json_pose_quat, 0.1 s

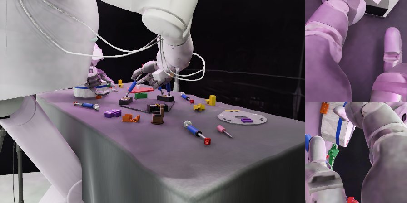R 363 -1 114, -63 62 -47, -76 -37 53, 35, tips -52 -75 197, -49 -117 196, -27 -78 95, -8 -80 90, 11 -87 79. L 313 125 71, 55 -77 -32, -81 -39 -44, 29, tips -50 76 193, -49 114 193, -30 81 94, -8 84 90, 10 90 79. Camera -225 -891 267, 58 78 -22, 80 -60 0
{"right": {"position": [0.363, -0.001, 0.114], "rotation": [0.034, -0.650, 0.559, 0.513], "gripper": 0.035, "thumb": [-0.052, -0.075, 0.197], "index": [-0.049, -0.117, 0.196], "middle": [-0.027, -0.078, 0.095], "ring": [-0.008, -0.080, 0.090], "little": [0.011, -0.087, 0.079]}, "left": {"position": [0.313, 0.125, 0.071], "rotation": [0.134, 0.612, -0.535, 0.567], "gripper": 0.029, "thumb": [-0.050, 0.076, 0.193], "index": [-0.049, 0.114, 0.193], "middle": [-0.030, 0.081, 0.094], "ring": [-0.008, 0.084, 0.090], "little": [0.010, 0.090, 0.079]}}

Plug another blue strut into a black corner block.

{"right": {"gripper": 0.038}, "left": {"position": [0.262, 0.114, 0.052], "rotation": [0.210, 0.676, -0.492, 0.507], "gripper": 0.032}}
